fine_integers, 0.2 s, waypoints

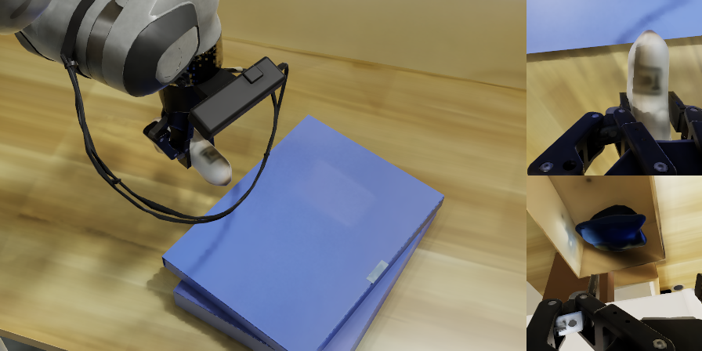R 347 -361 376, 45 2 -89, -1 100 1, 87. L 426 335 124, 0 0 -100, -98 19 0, 38. Camera -78 -110 954, 50 33 -80, 55 -83 0
34690,-36097,37561,-137,26763,202,8736,42646,33479,12378,19930,-24254,37,3813

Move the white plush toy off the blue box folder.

34690,-36096,37560,-137,26763,202,8737,42518,37609,9328,21283,-23087,16,20
